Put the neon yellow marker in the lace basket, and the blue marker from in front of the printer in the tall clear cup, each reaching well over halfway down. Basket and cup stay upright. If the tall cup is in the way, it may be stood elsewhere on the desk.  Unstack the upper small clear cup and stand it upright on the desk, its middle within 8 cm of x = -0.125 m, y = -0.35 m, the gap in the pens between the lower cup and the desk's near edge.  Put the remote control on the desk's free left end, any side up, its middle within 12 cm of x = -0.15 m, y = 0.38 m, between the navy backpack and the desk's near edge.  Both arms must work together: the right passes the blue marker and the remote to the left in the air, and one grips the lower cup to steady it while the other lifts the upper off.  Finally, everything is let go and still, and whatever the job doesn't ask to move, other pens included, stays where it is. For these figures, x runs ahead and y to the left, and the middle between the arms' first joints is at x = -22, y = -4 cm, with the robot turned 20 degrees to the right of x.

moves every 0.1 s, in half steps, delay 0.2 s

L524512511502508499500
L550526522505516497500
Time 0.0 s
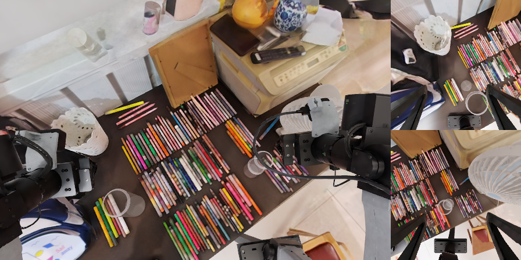C568 R565624294491588546599502516098 L429625278497588547600498509098

L570536532507522496500
L575530535514522496500
L572522539518520495500
L555510534518514495500
L557510534519514493500
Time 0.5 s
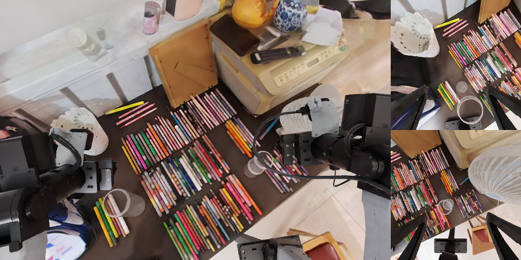C568 R565624294491588546599502516098 L443635283506588547600497493098

L563514536519516491500
L575522535519518491500
L564512530519516491500
L564508532522514489500
L568510533522516489500
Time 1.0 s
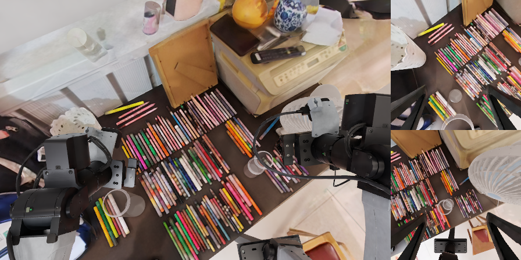C568 R565624294491588546599502516098 L454641288514586550598495482098

L578516534522518489500
L567510529519516491500
L567508529520514489500
L571510530522516487500
L581518529522518487500
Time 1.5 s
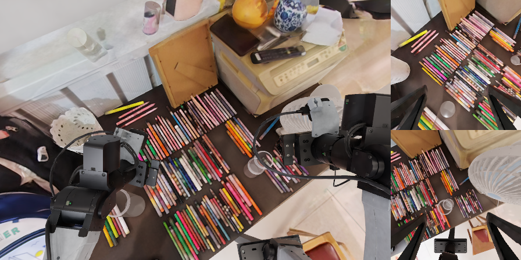C568 R565624294491588546599502516098 L467648292523581555595494470098

L568512525520516489500
R498506499498506501500 L568508525522514487500
R494512498497510503500 L574512527523516486500
R494516498495516505500 L584522525523518486500
R496514499495514503500 L571514522520514487500
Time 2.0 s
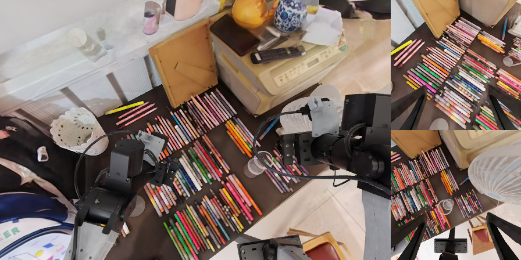C568 R565625294491589546599503514098 L479654294531575558591493459098

R495516496495520505500 L571512522521514485500
R495522496492524506500 L575512521523514486500
R491530495490530507500 L586520518525516484500
R495520496492526506500 L570514515520514487500
R494522498492528506500 L566510516523512486500
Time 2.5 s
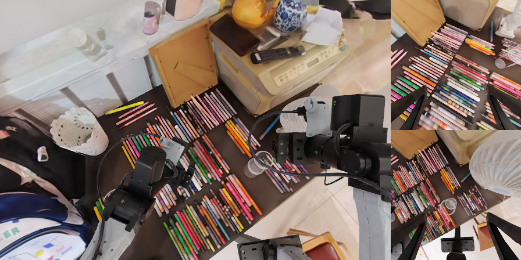C568 R563629294492591541600507503098 L494661295542568560585493448098

R494524498492530506500 L572504516525512484500
R491532495490532507500 L580514510528514483500
R491534495488536507500 L589520502528516483500
R492534498488538507500 L587514501528514481500
R492532498490538507500 L579504505529512479500
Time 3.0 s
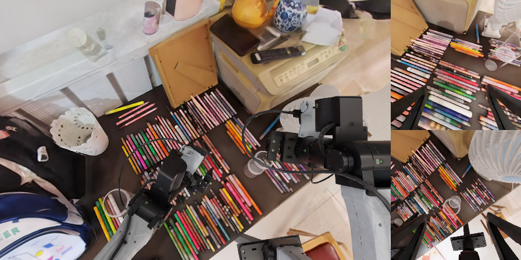C568 R560634293494593536598512485098 L510671293554559560577494436098

R492536498488538507500 L581498502531512478500
R492538498487540509500 L580498497531510478500
R492534498488536507500 L576498494529510479500
R492536498488538507500 L575496492529510477500
R493534496488536507500 L571492493530508475500
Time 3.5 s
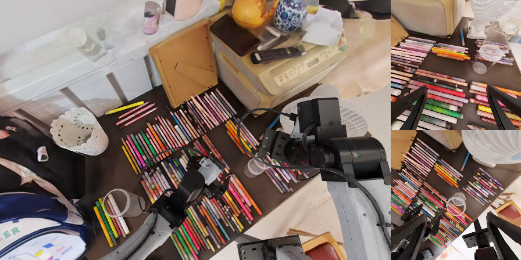C568 R557641292495595530592516464098 L525678289565548559569497428098

R493532496488534505500 L565492491527508476500
R497526497491526504500 L549484495522506479500
R497522497491522502500 L540478499520502481500
R499520496491520502500 L535478499519502483500
R499520496492518500500 L532488496514502485500
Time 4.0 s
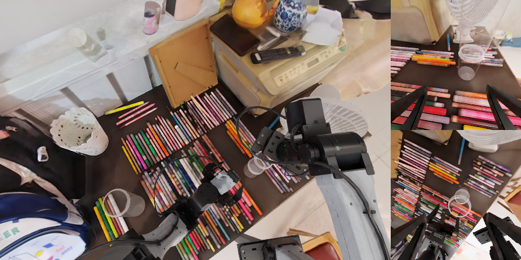C568 R555645292495596526584518449098 L536681287572536559564499423098

R500520494492516500500 L528492495512502487500
R500516494492512500500 L525488499512502487500
R502514494494510498500 L520486501511500489500
R502514494494510498500 L520486501511500489500
R502514494494508498500 L520486501511500491500
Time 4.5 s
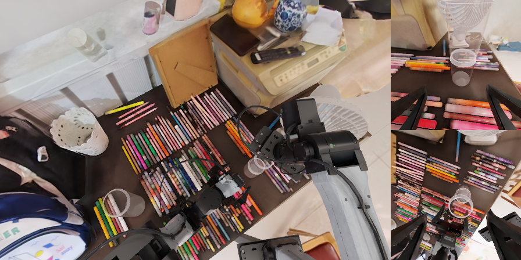C568 R554647292495597524579518442098 L540683285575531559562500422098

R502514494494508498500 L522488502509500490500
R502512494494508498500 L520486503509500490500
R502512494494506498500 L517484507509500490500
R502510494494504498500 L514480508508500492500
R502510494495502496500 L512478510507500491500
